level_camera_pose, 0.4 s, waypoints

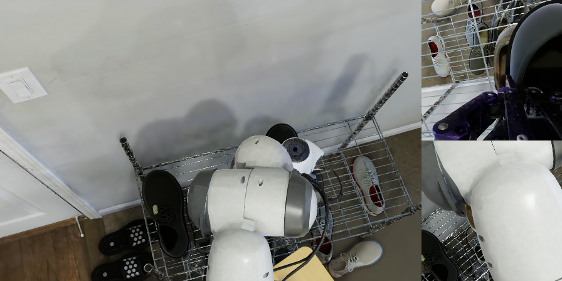R 267 1361 370, 18 98 1, -98 18 -4, 7. Camera 1256, 0 93 36, 100 0 0
R567840343518598501402518496007

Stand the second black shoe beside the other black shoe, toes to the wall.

R520834327516599506406517472000
